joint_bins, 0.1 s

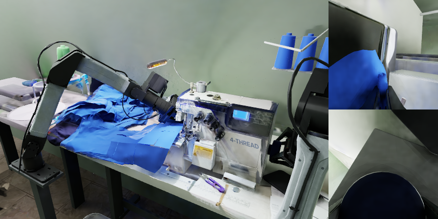R joints -10 108 74 -40 -48 77, 406 -345 102, 32 70 -64, -90 0 -44, 72. L joints -39 117 84 -2 16 -65, 415 6 127, 43 -71 -56, 8 -59 80, 8. Camera -352 -362 531, 79 47 -39, 52 -86 0

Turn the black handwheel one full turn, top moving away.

129 147 159 91 133 131 160 129 131 133 125 130 130 0
